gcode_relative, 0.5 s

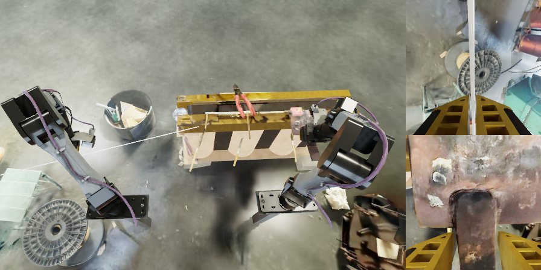R 245 -433 39, 30 0 -95, -4 -100 -1, 41. L 206 506 -8, -53 -4 -85, -83 -14 53, 3. Camera -153 14 854, 45 -2 -89, -3 -100 1

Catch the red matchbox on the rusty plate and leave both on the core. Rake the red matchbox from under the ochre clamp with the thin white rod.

T1 G91 G1 X23.1 Y-34.6 Z-1.3 A0.0 B0.2 C0.0 S0.0
T2 G91 G1 X30.3 Y-47.2 Z17.5 A3.3 B-7.5 C6.2 S0.0
